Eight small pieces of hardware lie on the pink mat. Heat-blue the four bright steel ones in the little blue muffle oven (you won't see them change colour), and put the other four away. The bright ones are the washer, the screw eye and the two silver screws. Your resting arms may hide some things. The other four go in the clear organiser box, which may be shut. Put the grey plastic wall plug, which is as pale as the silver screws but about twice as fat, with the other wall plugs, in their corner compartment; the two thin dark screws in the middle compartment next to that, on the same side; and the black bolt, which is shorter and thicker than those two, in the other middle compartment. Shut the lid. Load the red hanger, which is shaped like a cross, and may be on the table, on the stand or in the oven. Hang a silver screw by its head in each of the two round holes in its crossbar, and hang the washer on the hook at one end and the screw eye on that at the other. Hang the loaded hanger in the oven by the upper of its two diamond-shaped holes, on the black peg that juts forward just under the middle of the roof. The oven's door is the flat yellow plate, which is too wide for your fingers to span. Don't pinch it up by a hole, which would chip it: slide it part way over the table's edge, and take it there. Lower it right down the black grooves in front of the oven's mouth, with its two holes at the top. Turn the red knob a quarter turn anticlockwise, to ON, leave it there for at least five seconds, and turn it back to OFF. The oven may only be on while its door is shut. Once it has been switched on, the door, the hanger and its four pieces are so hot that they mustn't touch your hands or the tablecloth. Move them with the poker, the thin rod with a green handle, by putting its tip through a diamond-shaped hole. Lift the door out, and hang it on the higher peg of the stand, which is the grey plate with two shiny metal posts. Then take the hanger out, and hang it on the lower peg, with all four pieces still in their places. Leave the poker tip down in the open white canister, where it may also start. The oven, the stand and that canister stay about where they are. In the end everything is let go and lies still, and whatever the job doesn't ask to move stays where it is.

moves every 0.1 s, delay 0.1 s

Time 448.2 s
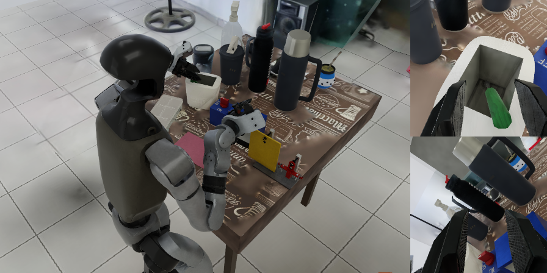C545 R533660445559500581547581465029e500689371 L496684513584553506509498400043e433670474

hold
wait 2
L496491500
L492483500
L489477499
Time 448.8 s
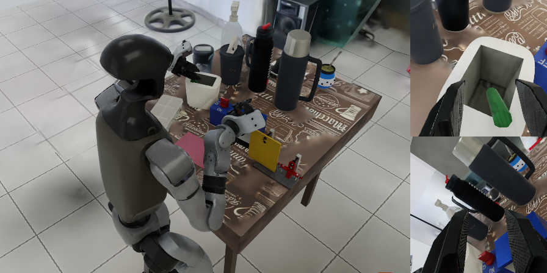C545 R533660445559500581547581465029e500689371 L495683513584554507509499400044e433670474

L489475498
L489474497
L490475497
L492480498
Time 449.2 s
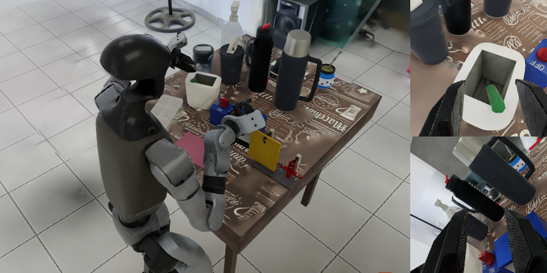C545 R533660445559500581547581465029e500689371 L491675513584554507509499400044e430666476

L493484498
L496490499
L498494499
L500497500
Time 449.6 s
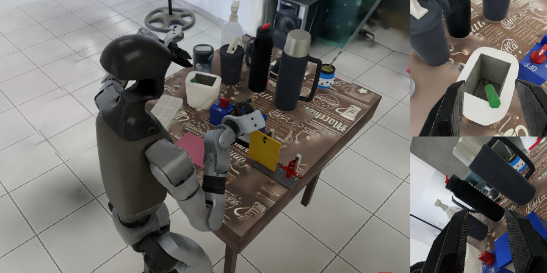C545 R533660445559500581547581465029e500689371 L489670513584554507509499400044e429663476

hold
hold
hold
hold
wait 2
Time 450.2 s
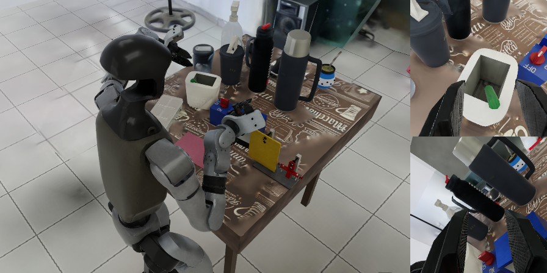C545 R533660445559500581547581465029e500689371 L489669513584553507509499400044e429663477

hold
hold
hold
hold
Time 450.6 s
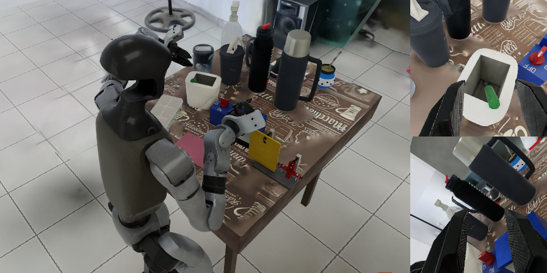C545 R533660445559500581547581465029e500689371 L489669513584553507509499400044e429663477

hold
hold
hold
hold
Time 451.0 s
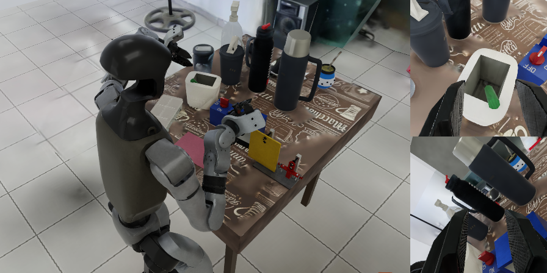C545 R533660445559500581547581465029e500689371 L489669513584553507509499400044e429663477

hold
hold
hold
hold
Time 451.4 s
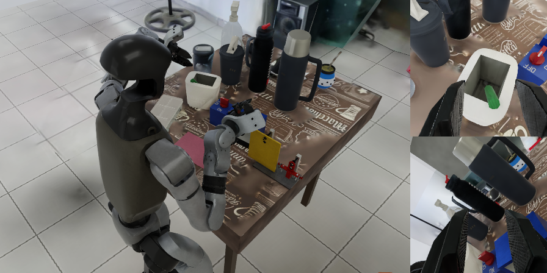C545 R533660445559500581547581465029e500689371 L489669513584553507509499400044e429663477

hold
hold
hold
hold
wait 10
done
